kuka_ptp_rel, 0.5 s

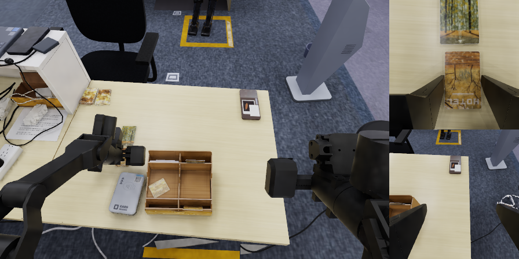R joints 1 70 74 -44 1 0, 355 -250 304, 76 -1 -65, 0 -100 1, 86. L joints -4 128 89 -25 -2 -4, 512 215 16, 43 0 -90, -1 -100 0, 43. Camera 156 -41 696, 57 1 -82, 2 -100 0

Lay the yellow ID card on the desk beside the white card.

L: PTP_REL {A1 0.04, A2 -0.09, A3 0.33, A4 -0.61, A5 -0.10, A6 0.06}
L: GRIP(80.4)
